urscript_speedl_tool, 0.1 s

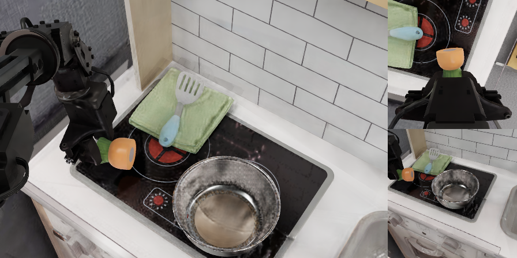R -116 529 366, 11 99 -7, -31 -3 -95, 26. Camera 582, 0 81 59, 100 0 0

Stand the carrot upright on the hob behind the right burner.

speedl(in_tool([0.024, -0.012, -0.029, 0.03, -0.01, 0.04]), a=5)
rq_move(255)
